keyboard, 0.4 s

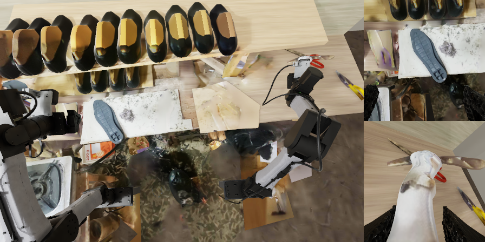R 573 767 472, 51 45 74, 81 -53 -24, 48. L -385 562 183, -3 87 49, 100 1 5, 94. Camera 878, 0 96 30, 100 0 0

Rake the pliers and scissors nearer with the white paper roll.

R> d47 r4 w19 i4 e4 l3 x43
